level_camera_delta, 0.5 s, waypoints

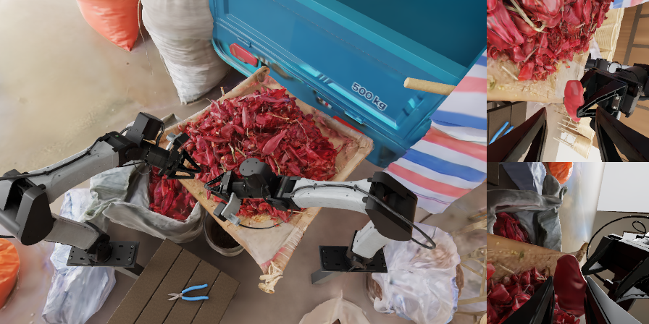R -75 783 356, -88 44 18, -43 -90 9, 30. L -131 762 400, 86 49 -17, 48 -87 -7, 49. Camera 1428, 2 87 50, 100 -3 0

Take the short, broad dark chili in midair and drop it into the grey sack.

R500500500500500500498 L526512490501500499500
